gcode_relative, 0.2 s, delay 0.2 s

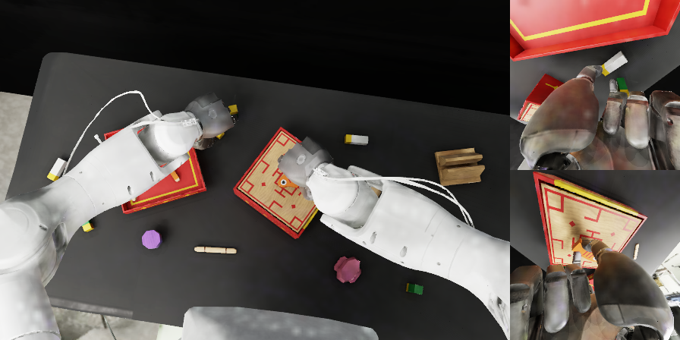R 439 -13 101, 7 -10 -99, -83 -56 0, 11, tips -44 -85 192, -42 -103 193, -26 -77 96, -8 -80 90, 10 -87 79. L 521 183 36, 11 9 -99, 89 -44 6, 29, tips -47 77 194, -46 113 194, -25 79 99, -6 81 93, 14 87 84. Camera 257 46 1030, 19 3 -98, 18 -98 0

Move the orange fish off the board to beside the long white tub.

T1 G91 G1 X0.0 Y0.0 Z0.0 A0.0 B0.0 C0.0 S0.0
T2 G91 G1 X0.0 Y0.0 Z0.0 A0.0 B0.0 C0.0 S31.1
